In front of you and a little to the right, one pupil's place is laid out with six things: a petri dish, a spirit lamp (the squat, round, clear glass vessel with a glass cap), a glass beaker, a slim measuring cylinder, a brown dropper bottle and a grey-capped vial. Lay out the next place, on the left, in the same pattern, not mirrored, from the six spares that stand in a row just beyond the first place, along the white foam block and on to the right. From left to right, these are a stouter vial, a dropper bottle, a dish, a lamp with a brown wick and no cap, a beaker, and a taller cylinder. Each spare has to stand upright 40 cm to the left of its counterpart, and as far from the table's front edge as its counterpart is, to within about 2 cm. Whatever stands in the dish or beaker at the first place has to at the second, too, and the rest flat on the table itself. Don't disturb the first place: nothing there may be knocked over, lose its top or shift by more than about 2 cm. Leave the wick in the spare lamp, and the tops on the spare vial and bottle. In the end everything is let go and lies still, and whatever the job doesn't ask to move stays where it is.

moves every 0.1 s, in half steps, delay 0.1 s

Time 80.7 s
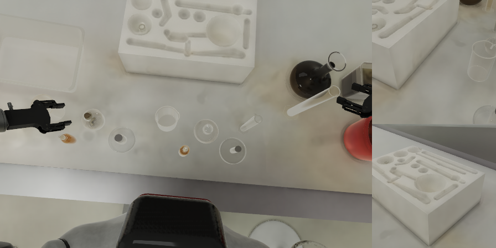C578 R616641301452563561578500562053e616599220 L424670291563572529542500409049e383600217

R522502485502506502500e502500488
R506500497
hold
hold
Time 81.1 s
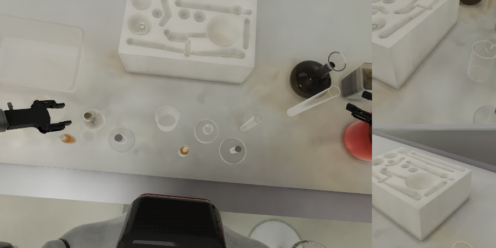C578 R621642298454562564581500558053e616600217 L424670291563572529542500409049e383600217

hold
R492522515e495512507
R472580548e481538523
R448630569e468558534
R447616555e468552530
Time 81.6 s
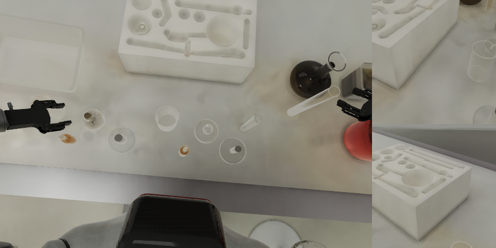C578 R619652304455562564581499558053e615603219 L424670291563572529542500409049e383600217

R467554526e482526514
R491512507
hold
hold
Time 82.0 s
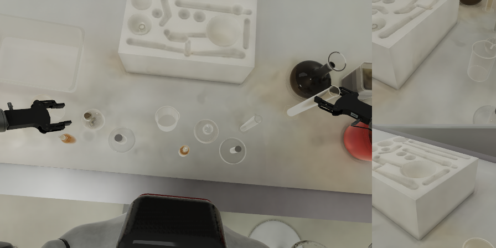C578 R613662309454561564581500558053e611609222 L424670291563572529542500409049e383600217

hold
R500502500500500500463
R500502500500500500463
R500500500500500500474
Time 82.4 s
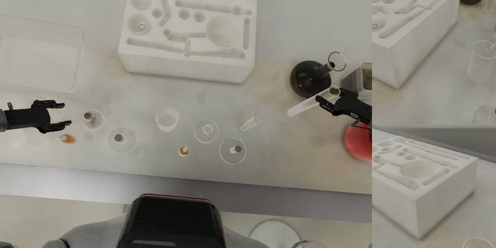C578 R613663309454561564581500558036e611609222 L424670291563572529542500409049e383600217

R498500500500500500487
R498500500500500500487
R500500500500500500487
R500490500
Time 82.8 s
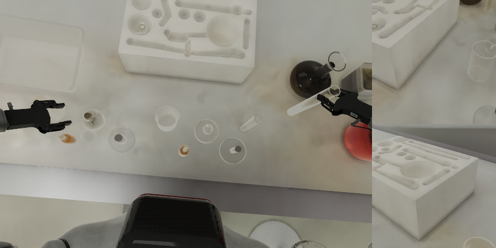C578 R613663309454561564581500558030e611609222 L424670291563572529542500409049e383600217

R500478500
R502436500
R502402500
R502428504
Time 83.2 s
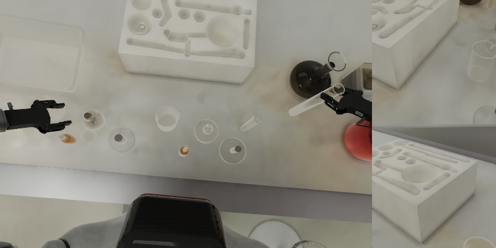C578 R613655309454562564582502558030e612607221 L424670291563572529542500409049e383600217

R504478499
R501502496
hold
hold
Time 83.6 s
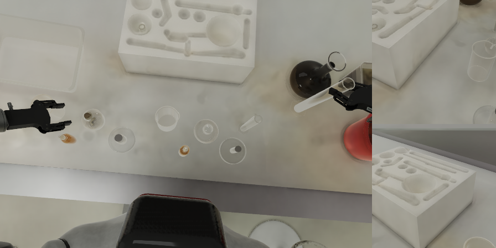C578 R613649309454561564581500558030e613605221 L424670291563572529542500409049e383600217

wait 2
R467494510500492502490e494504515
R385484531501472506490e478518549
R289466549503448508490e451532591
R237452544503436506490e426536616
R243446523502436500490e410526618
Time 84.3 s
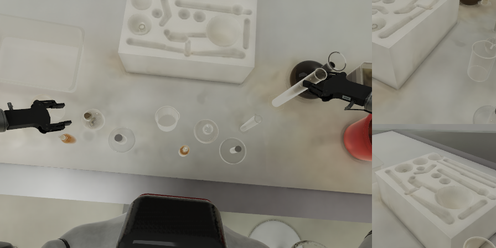C578 R586645315439560551566503575030e607609231 L424670291563572529542500409049e383600217

R289454503503448494490e414516598
R364470495503468494490e437510561
R443488497502486498490e471504524
R488498500
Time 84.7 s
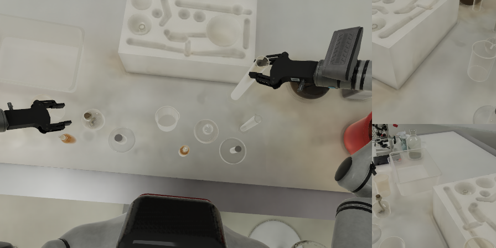C578 R551637316428562531540500592030e594612248 L424670291563572529542500409049e383600217

hold
hold
hold
R481496507e493502505
R432492517500494500490e477500521
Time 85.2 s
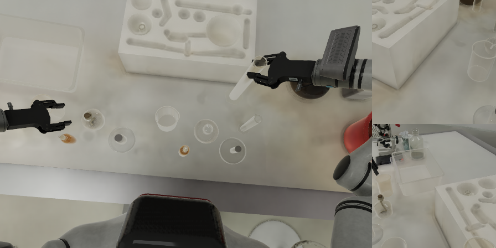C578 R550637316428562531540501592030e592612249 L424670291563572529542500409049e383600217

R364484526500486500490e453496540
R303472519502478502490e430490553
R260462497504472503490e414488555
R241460463504468503490e406482552
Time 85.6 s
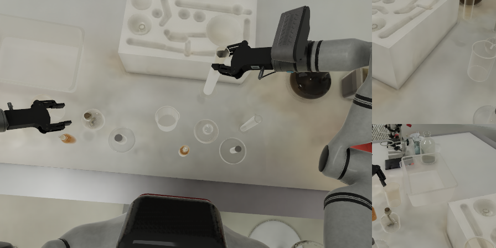C578 R521634319426563524531501595030e583611256 L424670291563572529542500409049e383600217

R247462428504466503490e405480545
R276470406502468502490e412480534
R328480405502474502490e428482521
R397488433502484502490e455490512
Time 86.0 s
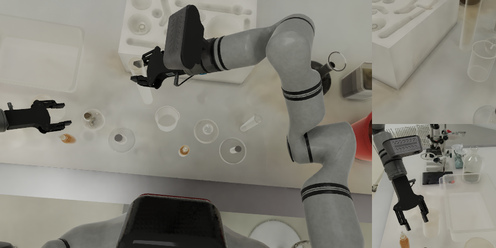C578 R474629305422562508511500599030e566607264 L424670291563572529542500409049e383600217

R458496471500492500490e480494505
R489498495
hold
hold
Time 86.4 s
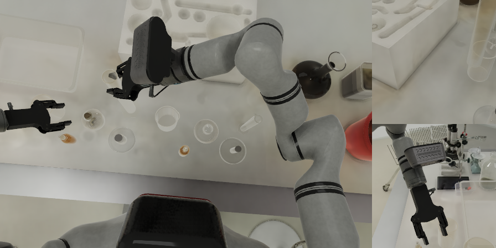C578 R465628299422562504506500600030e562606265 L424670291563572529542500409049e383600217

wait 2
R498520502e503510496
R497570508e510532483
R497630508496502502490e516556468
R500662500e517566458
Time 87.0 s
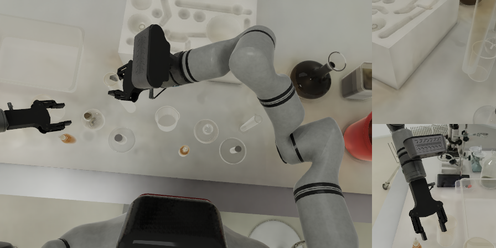C578 R465637301421562504504499600030e562609263 L424670291563572529542500409049e383600217

R503650492496502501490e512560456
R503600490e506540469
R499540492e502518484
R496506497
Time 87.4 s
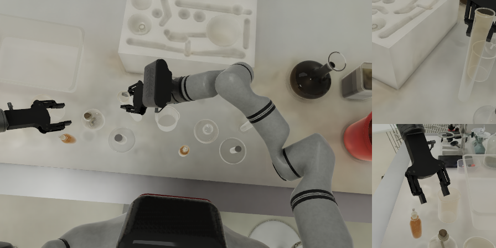C578 R466662300422562504505500600030e565619257 L424670291563572529542500409049e383600217

hold
hold
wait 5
R502502500500500500525
R502500500500500500525
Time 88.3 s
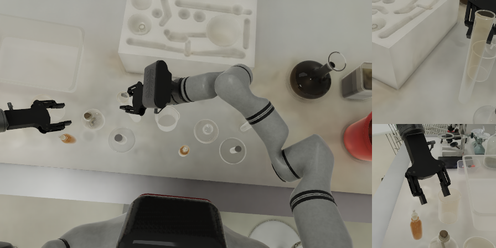C578 R465662299421561504505500600032e565619256 L424670291563572529542500409049e383600217

R502500500500500500519
hold
R510494499
R516486500e527486507
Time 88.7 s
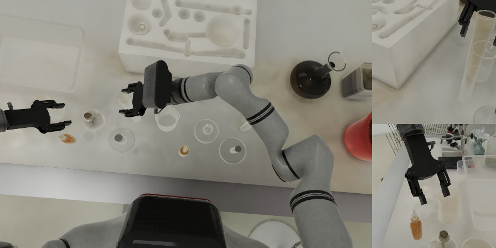C578 R465662299421561504505500600053e565619256 L424670291563572529542500409049e383600217

R534466502e541478509
R549450504
R557444503
R559448501
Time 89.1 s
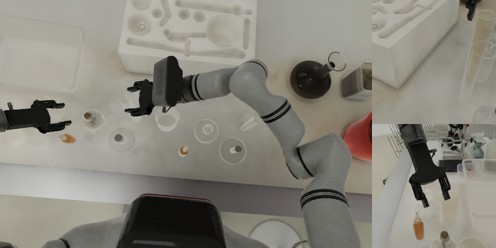C578 R472654298421561504505501600053e572616257 L424670291563572529542500409049e383600217

R557446501
R557446501
R535468504
R514492502
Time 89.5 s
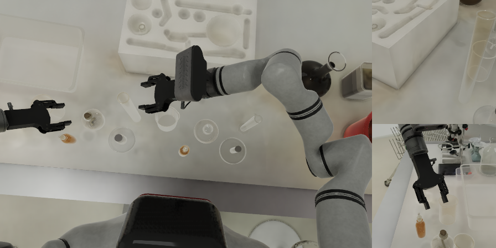C578 R482644298421561504505500600053e579612258 L424670291563572529542500409049e383600217

hold
hold
hold
hold
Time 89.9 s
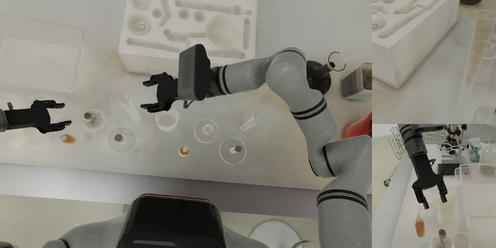C578 R482643298421561504505500600053e580611258 L424670291563572529542500409049e383600217

hold
hold
hold
hold
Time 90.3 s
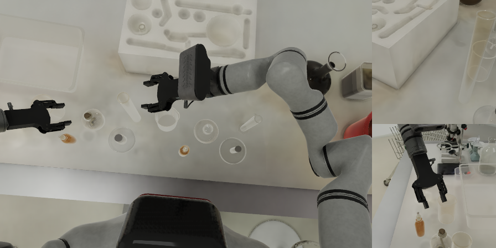C578 R483643298421561504505500600053e580611258 L424670291563572529542500409049e383600217

hold
hold
hold
hold
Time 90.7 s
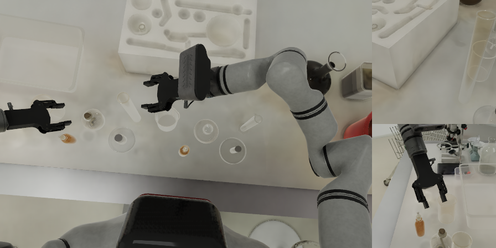C578 R483643298421561504505500600053e580611258 L424670291563572529542500409049e383600217

hold
hold
hold
hold
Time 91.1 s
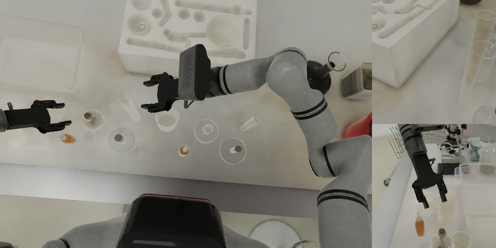C578 R483643298421561504505500600053e580611258 L424670291563572529542500409049e383600217

done
